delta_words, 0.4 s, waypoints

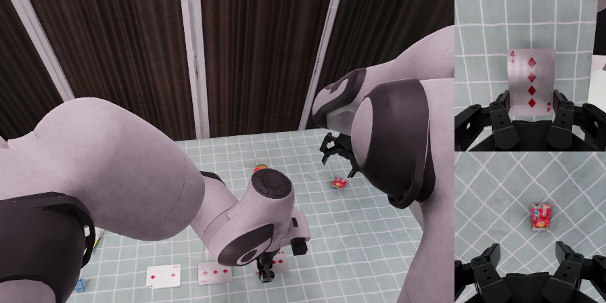R 320 713 561, -10 99 -3, 80 6 -59, 70. L 78 748 291, 2 100 -3, 9 -3 -100, 52. Camera 809, -1 75 66, 100 1 0

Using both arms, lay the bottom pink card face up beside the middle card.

R right 30 down 48 away 7 tipaway 1 ccw 3 tipright 5 open 1 L right 10 down 37 away 8 tipaway 1 cw 1 tipleft 1 close 10
